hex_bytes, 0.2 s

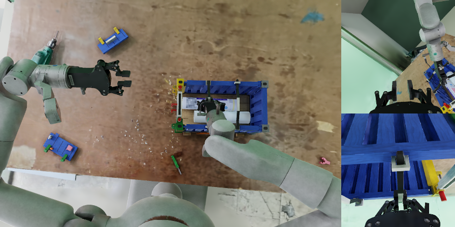R 131 922 153, 0 85 52, -100 -1 2, 8. L -113 652 163, 100 -4 -3, 1 74 -67, 21. Camera 1150, 0 99 12, 100 0 0

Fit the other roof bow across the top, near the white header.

80780181282181C806FFF800800800800800800B17
